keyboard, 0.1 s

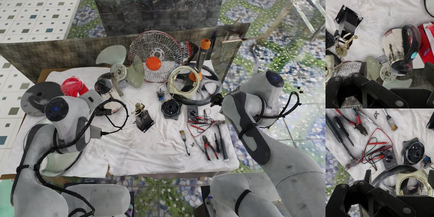R 264 799 490, -25 94 23, -88 -32 35, 88. L -300 767 467, 2 86 50, -100 -2 8, 88. Camera 1142, -1 85 53, 100 1 0

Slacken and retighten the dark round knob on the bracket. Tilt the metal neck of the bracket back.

R> a17 f12 w3 k6 e6 j5 L> d8 f6 w6 e2
